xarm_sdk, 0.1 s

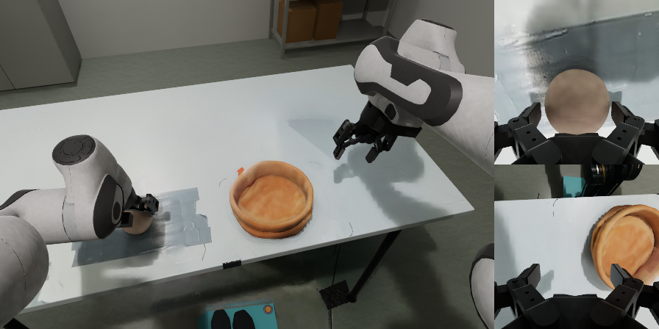R 672 -335 181, -4 27 -96, 10 96 26, 85. L 714 226 62, 25 -5 -97, 18 98 0, 85. Camera 198 46 756, 66 -15 -74, -23 -97 0
right.set_servo_cartesian([671.5, -335.3, 181.0, 164.7, -4.0, 175.3])
right.set_gripper_position(849)
left.set_servo_cartesian([713.8, 225.6, 61.7, -179.8, 14.5, 169.8])
left.set_gripper_position(850)

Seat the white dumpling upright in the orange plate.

right.set_servo_cartesian([671.6, -335.3, 180.9, 164.7, -4.0, 175.3])
right.set_gripper_position(850)
left.set_servo_cartesian([715.7, 226.4, 55.1, -180.1, 14.6, 169.9])
left.set_gripper_position(847)
